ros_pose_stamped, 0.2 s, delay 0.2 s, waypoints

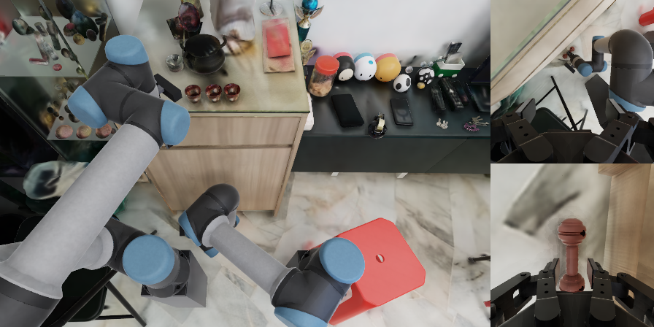R 344 245 -388, 43 6 -90, 90 3 43, 35. L 324 253 442, -3 1 -100, -67 -74 1, 85. Camera -152 18 1104, 51 -2 -86, 0 -100 2
right_pose: {position: {x: 0.3440, y: 0.2450, z: -0.3880}, orientation: {x: 0.673, y: 0.706, z: 0.172, w: 0.137}}
right_gripper: {position: 0.0351}
left_pose: {position: {x: 0.3243, y: 0.2532, z: 0.4418}, orientation: {x: 0.934, y: -0.358, z: -0.013, w: 0.002}}
left_gripper: {position: 0.0849}

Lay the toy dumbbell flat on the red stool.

right_pose: {position: {x: 0.3492, y: 0.2450, z: -0.3996}, orientation: {x: 0.673, y: 0.706, z: 0.174, w: 0.138}}
right_gripper: {position: 0.0350}
